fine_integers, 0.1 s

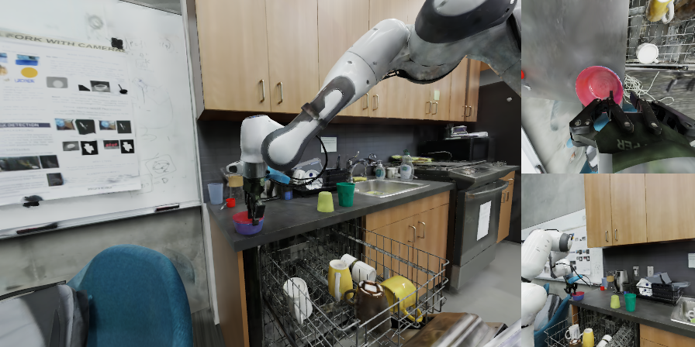R 565 406 64, 22 0 -97, -97 0 -22, 44. Camera -17 604 292, 92 -37 -11, -38 -92 -6
56492,40606,6363,-21013,21009,-2351,4364

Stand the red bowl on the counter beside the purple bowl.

56209,40430,6489,-21044,20999,-2380,3577
